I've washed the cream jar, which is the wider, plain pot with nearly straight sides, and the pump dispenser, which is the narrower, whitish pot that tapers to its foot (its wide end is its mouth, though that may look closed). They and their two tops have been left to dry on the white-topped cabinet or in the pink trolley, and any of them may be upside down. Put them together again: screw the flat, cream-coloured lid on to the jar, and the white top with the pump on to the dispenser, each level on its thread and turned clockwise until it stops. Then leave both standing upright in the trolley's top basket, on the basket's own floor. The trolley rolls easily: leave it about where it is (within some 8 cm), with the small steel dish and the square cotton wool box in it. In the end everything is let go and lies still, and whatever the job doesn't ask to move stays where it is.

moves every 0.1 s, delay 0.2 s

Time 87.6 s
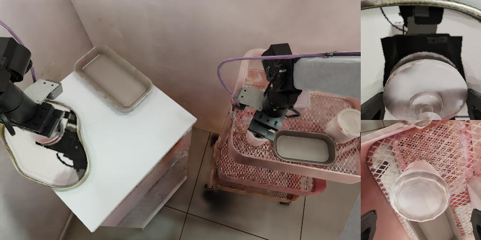C567 R554666324503600498545501589089 L410646311499600498596500473073

R502531494 L525469496500486500490
R502530495 L527471497500484500490
R502526493 L531472498500481500490
R502520493 L532474497500478500490
R502516493 L533475497501478500490
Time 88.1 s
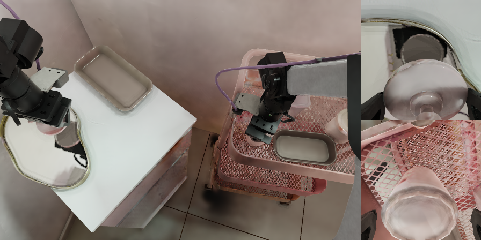C567 R554673324503600498545501589089 L419637312499600498598501482073

R502515492 L536481497500477500490
R502515491497500500500 L537485496499476500490
R502513491497500500500 L536489497499477500490
R502508494 L537495497498477500490
R501503499 L538499497497476500490
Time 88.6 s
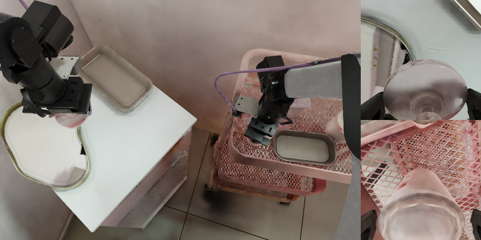C567 R554676322503600496545502589089 L437628312500600501600500506073

L537500498498476500490
L539501499498476500490
L539503498498476500490
L537504499498477500490
L537509498498477501490
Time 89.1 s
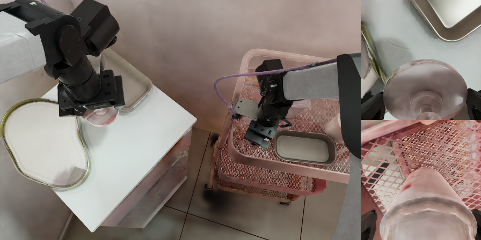C567 R554677322503600496545502589089 L453628312500600500596500526073

L537512498498476501490
L535514499498477501490
L534519498498477500490
L532523499499476500490
L527522499499478500490
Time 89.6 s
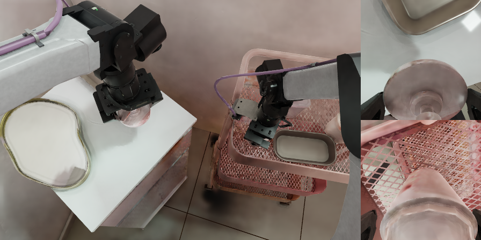C567 R554677322503600496545502589089 L470632312500600500588500548073

L521526501500484500490
L514528503500489499490
L508528503500493499490
L506527502500496500490
L503522499
